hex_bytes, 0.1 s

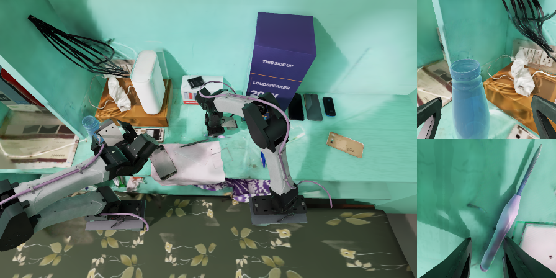R 35 857 488, -1 100 1, 19 1 -98, 32. L -340 648 376, -65 10 75, 75 0 66, 89. Camera 875, 1 88 47, 100 -1 0

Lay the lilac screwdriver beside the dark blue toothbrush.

804805805800800800A3D80080080080080080000D
